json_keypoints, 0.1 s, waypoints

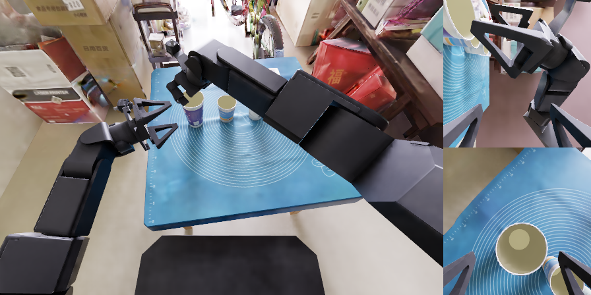R 664 123 165, 32 37 -87, 77 -64 1, 99. L 531 154 205, 49 -87 -1, 1 -1 100, 81. Base. Camera 219 25 588, 50 0 -86, 0 -100 0
{"right": {"points": [625.1, 78.2, 269.8, 618.2, 161.1, 164.8, 709.3, 84.5, 165.8]}, "left": {"points": [471.7, 258.9, 206.3, 531.2, 153.8, 255.0, 530.4, 155.0, 154.4]}, "base": [0.0, 0.0, 0.000]}

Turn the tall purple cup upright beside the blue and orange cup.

{"right": {"points": [619.0, 80.3, 284.4, 612.1, 164.2, 180.0, 703.4, 86.9, 180.5]}, "left": {"points": [472.5, 259.4, 205.6, 531.3, 154.4, 256.0, 530.6, 154.9, 153.6]}}
